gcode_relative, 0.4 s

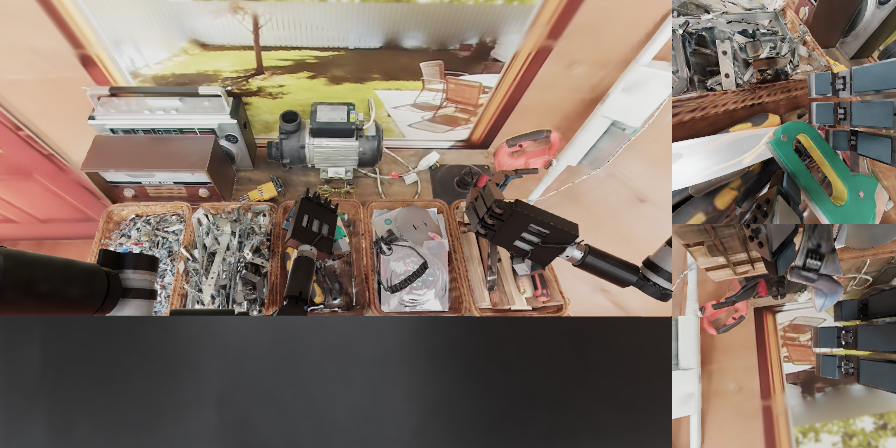R 422 -400 208, 81 -41 -41, -58 -58 -57, 48, tips -111 -56 137, -128 -134 130, -86 -133 134, -63 -152 127. L 389 60 71, -12 40 -91, 89 44 8, 34, tips -113 62 134, -118 124 129, -80 125 128, -54 140 121. Base. Head 0 63. Camera 42 0 864, 45 -1 -89, 0 -100 1

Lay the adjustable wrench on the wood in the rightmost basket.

T1 G91 G1 X12.2 Y1.5 Z-17.9 A0.4 B6.2 C0.1 S47.0
T2 G91 G1 X0.1 Y-0.2 Z-4.1 A0.0 B0.0 C0.0 S32.3
